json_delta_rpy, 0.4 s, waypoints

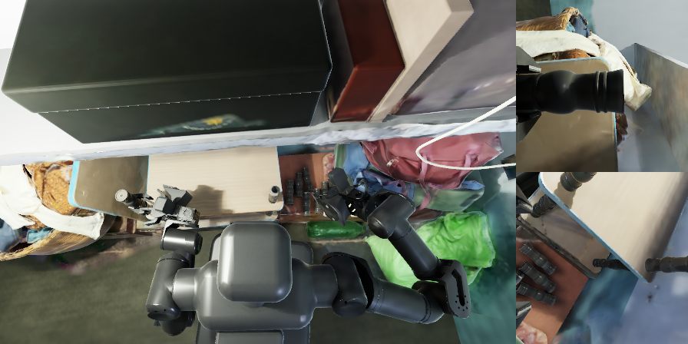R 332 -258 130, 51 41 -76, 62 -79 0, 81. L 275 437 195, 25 97 -1, 97 -25 -2, 37. Camera 63 -17 1113, 33 1 -94, -2 -100 -1

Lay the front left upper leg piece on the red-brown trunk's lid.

{"right": {"position": {"x": 14.2, "y": 12.8, "z": 64.4}, "rotation": {"roll": 8.8, "pitch": -11.5, "yaw": 15.7}}, "left": {"position": {"x": -1.2, "y": 2.2, "z": 17.0}, "rotation": {"roll": 0.4, "pitch": -1.1, "yaw": 0.4}, "grip": 0.00}}
